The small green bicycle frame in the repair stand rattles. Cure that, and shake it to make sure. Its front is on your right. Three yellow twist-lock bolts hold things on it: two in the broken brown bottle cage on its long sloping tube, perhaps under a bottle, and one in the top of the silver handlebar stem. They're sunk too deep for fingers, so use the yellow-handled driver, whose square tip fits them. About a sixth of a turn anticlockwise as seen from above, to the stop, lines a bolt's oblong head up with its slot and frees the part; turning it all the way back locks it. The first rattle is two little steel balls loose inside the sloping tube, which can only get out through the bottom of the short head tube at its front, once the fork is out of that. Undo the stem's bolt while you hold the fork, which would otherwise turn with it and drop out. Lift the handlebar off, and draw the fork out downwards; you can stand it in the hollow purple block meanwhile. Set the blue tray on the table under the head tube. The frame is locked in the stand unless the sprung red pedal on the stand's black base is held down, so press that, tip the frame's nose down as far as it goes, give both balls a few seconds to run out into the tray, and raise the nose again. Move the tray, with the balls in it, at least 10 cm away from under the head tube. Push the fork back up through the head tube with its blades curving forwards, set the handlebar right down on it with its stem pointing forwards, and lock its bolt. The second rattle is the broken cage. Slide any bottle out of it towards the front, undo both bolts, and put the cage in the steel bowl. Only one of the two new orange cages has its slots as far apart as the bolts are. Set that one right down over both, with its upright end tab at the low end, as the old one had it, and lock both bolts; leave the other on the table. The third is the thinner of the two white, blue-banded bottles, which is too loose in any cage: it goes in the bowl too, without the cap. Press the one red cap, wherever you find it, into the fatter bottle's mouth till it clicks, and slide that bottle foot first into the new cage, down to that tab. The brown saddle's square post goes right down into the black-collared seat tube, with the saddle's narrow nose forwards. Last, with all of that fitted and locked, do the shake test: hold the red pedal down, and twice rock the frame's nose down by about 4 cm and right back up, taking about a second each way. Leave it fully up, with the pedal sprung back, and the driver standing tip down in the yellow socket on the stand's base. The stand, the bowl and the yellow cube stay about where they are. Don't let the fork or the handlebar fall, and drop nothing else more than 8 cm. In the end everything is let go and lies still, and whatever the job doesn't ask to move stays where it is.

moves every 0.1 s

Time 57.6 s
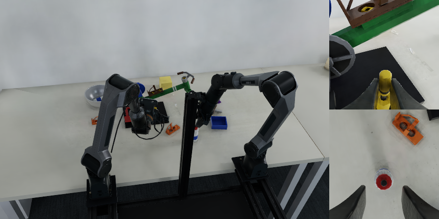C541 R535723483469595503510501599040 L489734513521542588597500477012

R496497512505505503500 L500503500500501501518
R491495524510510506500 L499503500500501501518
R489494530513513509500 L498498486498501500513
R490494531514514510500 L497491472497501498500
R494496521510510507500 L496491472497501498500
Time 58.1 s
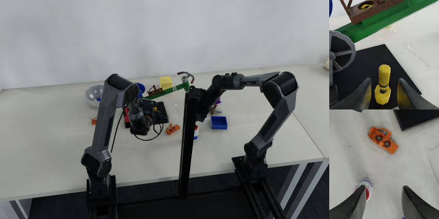C541 R532721492462591519523489597040 L489733509523543587597499475029

R496497520510511507500 L504500471491502495500
R497497521511513509500 L511509471485504492500
R499497523513516510500 L517513469479505489500
R500497523513516511500 L521514468477506489500
R501496524513516512500 L523510468477506489500
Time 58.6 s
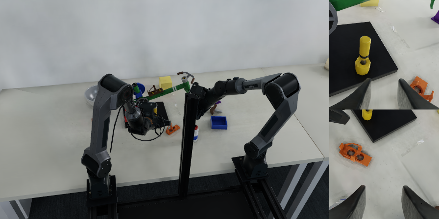C541 R532720501458581540543479588040 L494736499533557575594481473029

R502496524514516512500 L524505468477505490500
R503494527514517512500 L526495471477504491500
R503493529513517513500 L525488473476503492500
R502492533513517513500 L519479479476499497500
R502492537512517513500 L512474485477495501500
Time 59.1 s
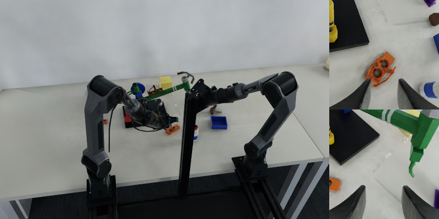C541 R533718511457566561562472573040 L503734490543572555590462479029

R500491540512516513500 L505478491481494504500
R500495528508511509500 L498483497488491506500
R499492531509510508500 L490484505492488510500
R499492526508507506500 L490486507495490509500
R500494519506505504500 L487485512497487510500
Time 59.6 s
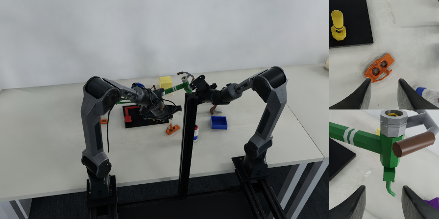C541 R533716523461552576577473558040 L503725492529584546595468499029

R501496510503503503500 L484486516497484512500
R500499505 L480490521497480514500
R500499504 L478495523498479516500
R500499503 L483499513498486512500
R500499503 L485502511499488511500
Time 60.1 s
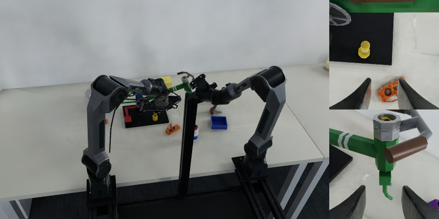C541 R533715525461551577578474557040 L498722501504587549596483523029

R500499503 L486503510500488511500
L486503511500487511500
L489501506500491508500
L490501504500493507500
L491502503500494507500
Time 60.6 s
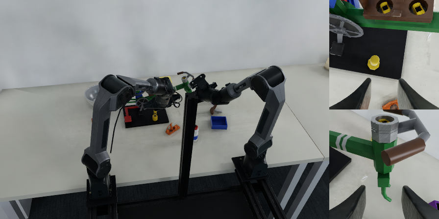C541 R533715525461550578579474556040 L495723506490586549593491535029

L491503504500494507500
L491503503500494507500
L491502503500494507500
L491501503500494507500
L492501502500495506500
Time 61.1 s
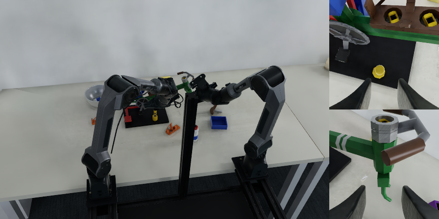C541 R533715525461550578579474556040 L492725509480585549591497542029

L494500500500496505500
L495499498499498503500
L496498496499499503500
L497498496
L497498496
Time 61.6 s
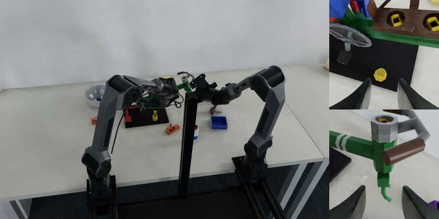C541 R533715525461550578579474556040 L492725510478585548590499544029

L497498496
L497498497
L499499498
hold
hold
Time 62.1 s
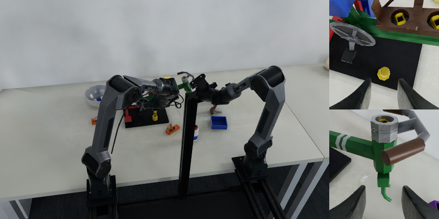C541 R533715525461550578579474556040 L491725509476585548590501544029

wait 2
R497504506 L498505504
R495507511 L496510508
R494508513 L495514510499500499500
R496505509 L496512508
R496503508 L497511508
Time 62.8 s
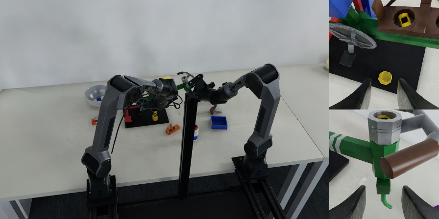C541 R531718529462550577579474556040 L490728510475585547589502545029

R497503507 L499510507
R497503507 L499511507
R497504507 L498511507
R496504507 L498510507
R496503507 L498510507
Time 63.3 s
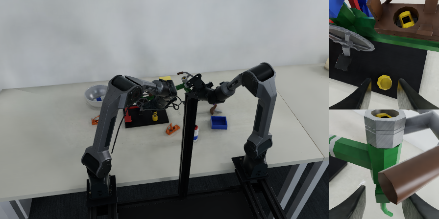C541 R529720532462550577579474556040 L489731512475585546590502544029

R498502506 L499509505
R499501503 L499506504
L499504503
L499504502
L499504502
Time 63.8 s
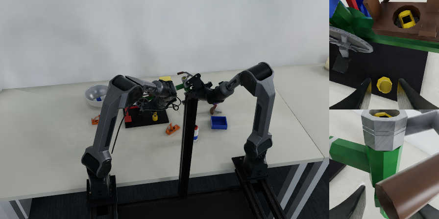C541 R529720533462550577579474556040 L489732513476585547590502544029

L499504502
L499504501
L499503500
L499502499
hold
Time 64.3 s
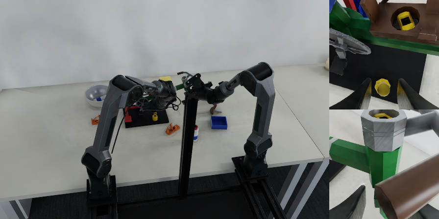C541 R529720533462550578579474556040 L489733514476585547590501544029

hold
hold
hold
hold
L500500500499500500471
L500500500499500500471
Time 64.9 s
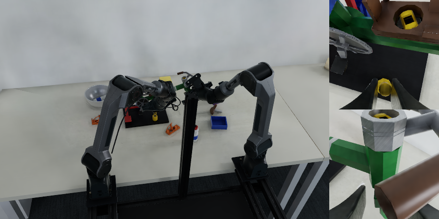C541 R529720533462550578579474556040 L489733513476585547590501544013

L500500500500501500486
L501500500500500499488
L501500500500500499488
L501500500500500500488
L500485500499501499490
L499470500
R500500500500500500460 L493459500498505498490
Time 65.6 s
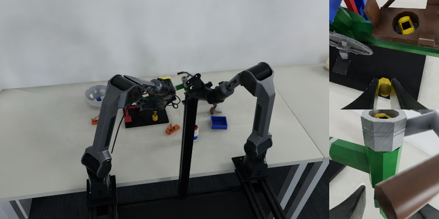C541 R529720533462550578579474556032 L489730513478586546591501542013

R500500500500500500460 L487452499497507498490
R500500500500500500476 L483454499496508497490
R500500500502506501485 L481456498496511497490
R499500499504511501485 L480456497495514496490
R499500499504513501485 L482460497496514496490
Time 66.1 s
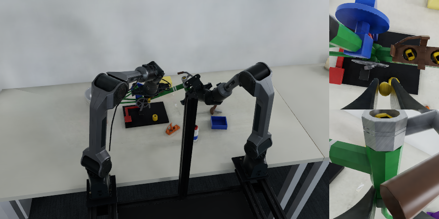C541 R529720533466548581583474550016 L481713513488590542596498529013

R500499500506516500490 L483461497497517495490
R500499500506519500490 L484460498497520495490
R499499500507522500490 L486461500499524495490
R499498499507523500490 L489463500501525495490
R500498500505515500490 L492468501502525495490
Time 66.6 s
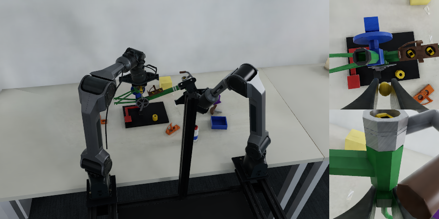C541 R528720533490540591594473522016 L474700513506592539600493502013

R500499500502507499490 L495471503503525495490
R498499499 L498474504504525495490
R498499499 L500476505506525495490
L502479506507524495490
L503481506508524495490
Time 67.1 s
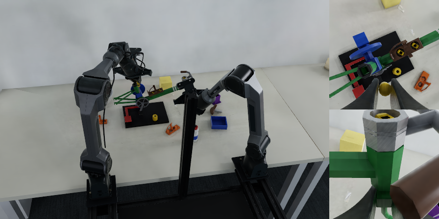C541 R529720533494539592594472518016 L471693516525589538594487468013

L505484507508524495490
L507487508508525495490
L509492509508524495490
L510496509509524495490
L511499509509524495490
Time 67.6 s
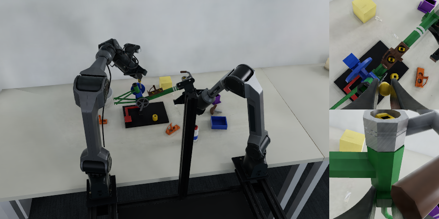C541 R529720533494539592594471518016 L473691519543582536578486439013

L512500509510524494490
L514502509510523493490
L516504508510523493490
L519507507511523492490
L519508505510521492490
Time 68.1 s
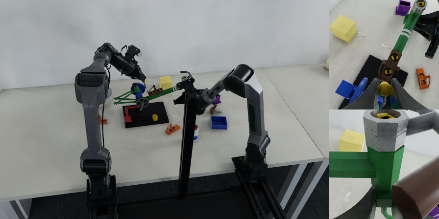C541 R528720533494539592594471518016 L478695524560574531554491417013

L516505503508516494490
L513505500505511495490
L512505499502508496490
L511506498501506496490
L511506497500505497490
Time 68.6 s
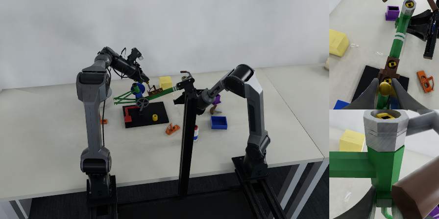C541 R528720533494539592594471518016 L481698525567569528543494410013

L510506497500505497490
L510505497501504497490
L510506497501504497490
L510504498500503498490
L508502498500502498490
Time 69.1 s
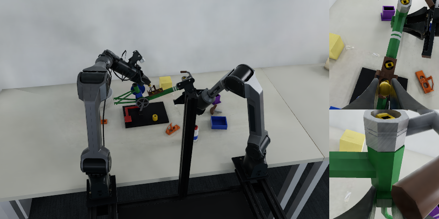C541 R528720533494539592594471518016 L483701524569567526539494408013

L507500498
L506499499
L505498499
L505498499
L505498499
L504499499
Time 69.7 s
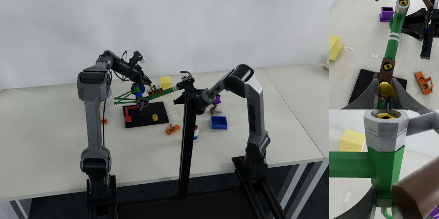C541 R528720533494539592594471518016 L484701524570567525539494408013

L503499499
hold
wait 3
L498502501
L497503501
L497504501499500500490
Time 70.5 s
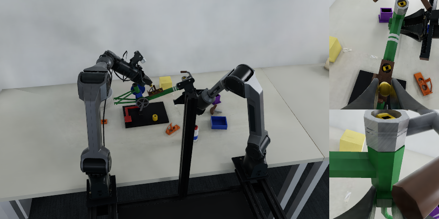C541 R528720533494539592594471518016 L484701524571566525538494408013

L496504502
L497504502
L498504501499499500490
L499503501
L499504501499500500490
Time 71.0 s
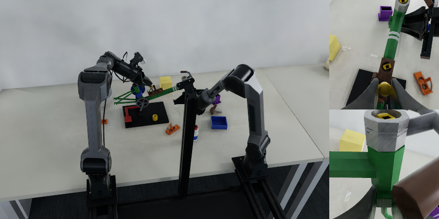C541 R528720533494539592594471518016 L484703524571566524538493408013

L500505501
L500506501498500500490
L500505501
L500503501
hold
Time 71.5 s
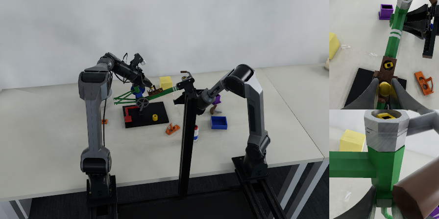C541 R528720533494539592594471518016 L484705525571567523539491408013

hold
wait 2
L500500500499493501490
L500500500498485500490
L500500500496479500490
L499499501494476499490
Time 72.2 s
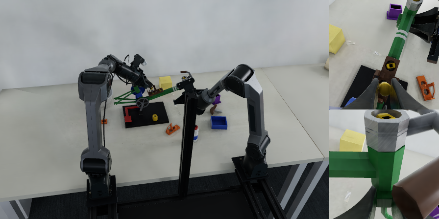C541 R528720533494539592594471518016 L485705525566568531552489415013

L498499501493475498490
L498498501493475498490
L498499501493474497490
L498500501492473497490
L498500501493474498490
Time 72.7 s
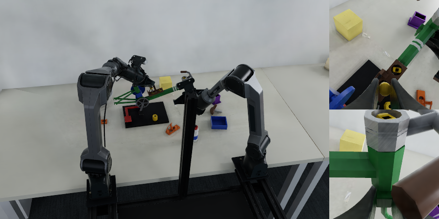C541 R528720533494539592594471518016 L484705525555570545576480439013

L498499501493474498490
L498499501493475498490
L498499500493475498490
L498499500494475498490
L498499500494475498490
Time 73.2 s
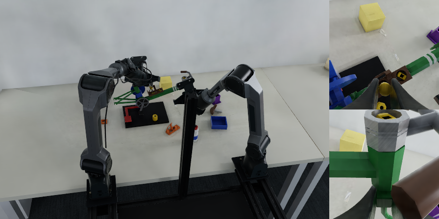C541 R528720533494539592594471518015 L484705525539575554592474471013

L498499500494476498490
L499499500494476498490
L499499500494476498490
L499499500493476498490
L499499500495484498490
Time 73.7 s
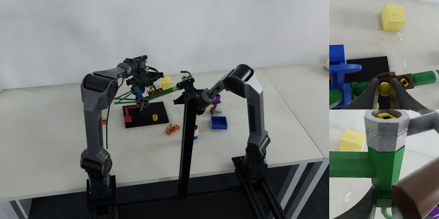C541 R528720533494539592594471518015 L484705525522580557596473502013

L499499500497490497490
L498498501501501498490
L497497501504509499490
L496490500504511499490
L495483499504509499490
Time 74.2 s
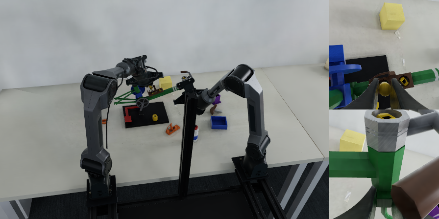C541 R528720533494539592594471518015 L483705525526579556596471497013

L494476498504511501490
L494471497504513503490
L497473498504518505490
L500476499505520505490
L503481499505522505490
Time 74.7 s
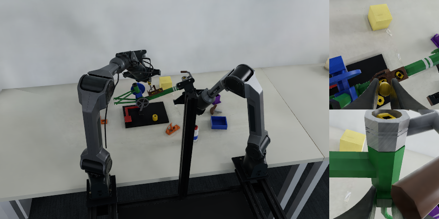C541 R528720533494539592594471518015 L482698524534579551594476475013

L504485499505523504490
L505488500505523503490
L506492501505523503490
L507494501506523502490
L507495501507523501490
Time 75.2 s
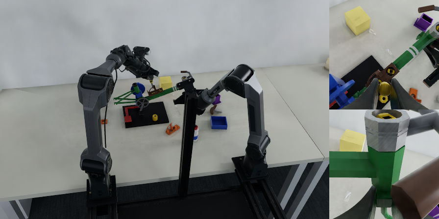C541 R528720533494539592594471518015 L485695524546578542581482444013

L507495501507523500490
L507496502507523499490
L507497502508523499490
L507498502509523498490
L507498503509522497490
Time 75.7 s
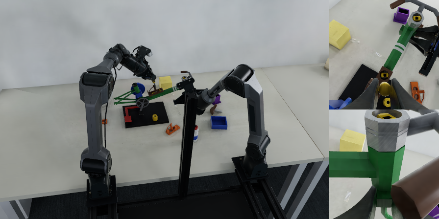C541 R528720533494539592594471518015 L488696525559574532559487420013

L507499503510522496490
L506501502508516496490
L506502501505511497490
L505502501504507497490
L505502502503505498490
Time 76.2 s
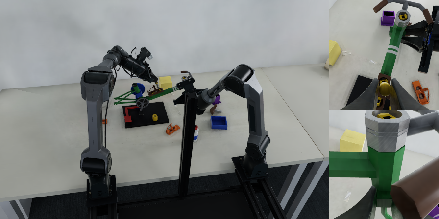C541 R528720533494539592594471518015 L491698526568569526543492410013

L504502502503505498490
L504503501502504498490
L503500500502503498490
L502497500
L500496500
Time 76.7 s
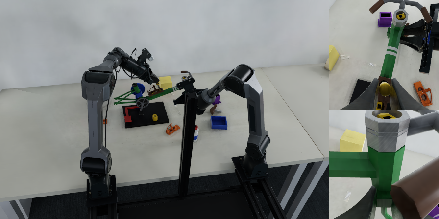C541 R528720533494539592594471518015 L492700526569568525539494408013

L500497499
L500497499
L500497500
L500498499
L499498500
